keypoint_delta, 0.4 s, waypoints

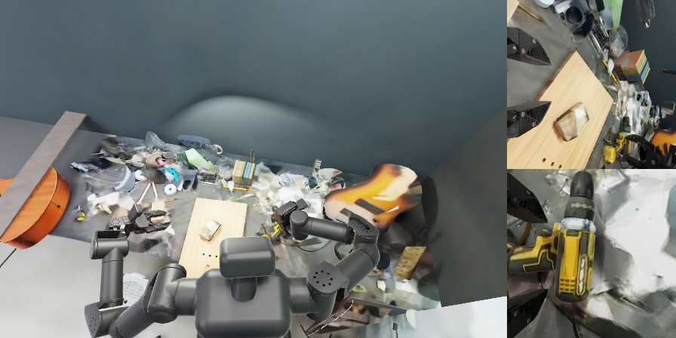R 176 1304 481, -2 100 3, 57 3 -82, 92. L -385 1194 492, 69 58 42, 53 -1 -85, 54. Camera 1354, 2 83 55, 100 -3 0

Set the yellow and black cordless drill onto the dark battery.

R500528498503499498498500505 L500500500503499496498499504
